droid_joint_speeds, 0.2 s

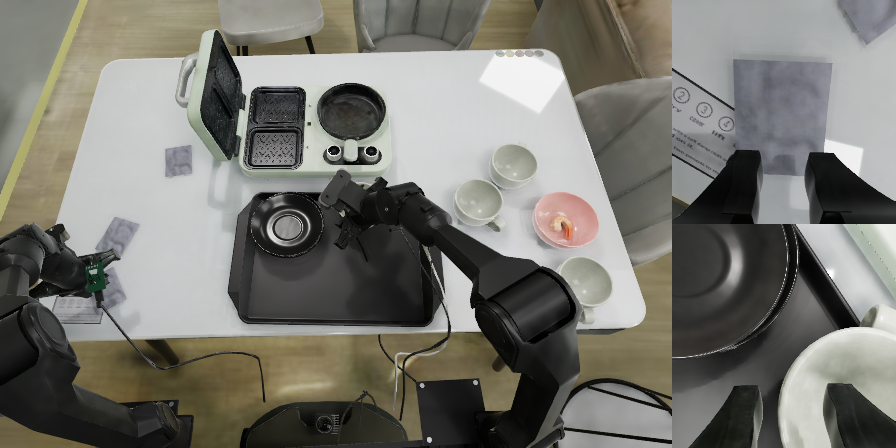R joints 29 112 -79 16 32 -41, 404 -32 89, 36 37 -86, 84 -54 12, 29. L joints 34 101 -61 -4 50 5, 270 470 59, 5 4 -100, 53 -85 0, 20. Camera 7 -13 856, 44 1 -90, -1 -100 -1

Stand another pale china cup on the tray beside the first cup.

[-0.22, -0.23, -0.14, -0.20, 0.32, 0.34, 0.64, 0.00, 0.00, 0.00, 0.00, 0.00, 0.00, 0.76]
